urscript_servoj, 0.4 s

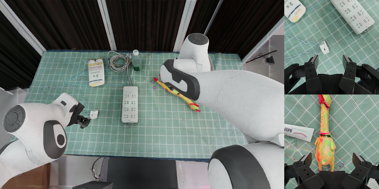R joints 0 22 7 -113 -2 135 93, 607 -173 144, 0 3 -100, -76 65 2, 85. L joints 3 -28 0 -170 -24 159 12, 380 269 194, 31 -13 -94, -53 -85 -6, 52. Camera 200 -28 884, 41 5 -91, 8 -100 -2
servoj([0.0048, 0.3885, 0.1205, -1.9749, -0.0306, 2.3614, 1.6307]) # right
rq_move(0) # right
servoj([0.0581, -0.4810, -0.0014, -2.9717, -0.4186, 2.7717, 0.2075]) # left
rq_move(100) # left

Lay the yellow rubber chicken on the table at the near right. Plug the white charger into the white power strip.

servoj([0.0410, 0.5251, 0.0887, -1.8868, -0.0662, 2.4095, 1.6970]) # right
servoj([-0.2631, -0.2346, 0.1616, -2.9466, -0.9310, 3.1395, 0.2800]) # left
rq_move(99) # left
